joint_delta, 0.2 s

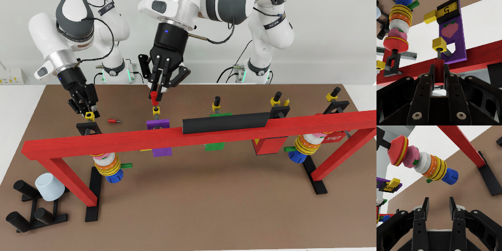R joints -3 -21 6 -141 75 154 -31, 571 -329 270, 70 44 -57, -12 -71 -69, 39. L joints -61 24 22 -65 3 131 -16, 649 -102 454, 64 -30 -71, 43 90 0, 16. Camera 1047 -42 876, -58 3 -81, 3 100 2

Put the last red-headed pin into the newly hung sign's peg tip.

R476476415421494320684501 L500502500503500498500484
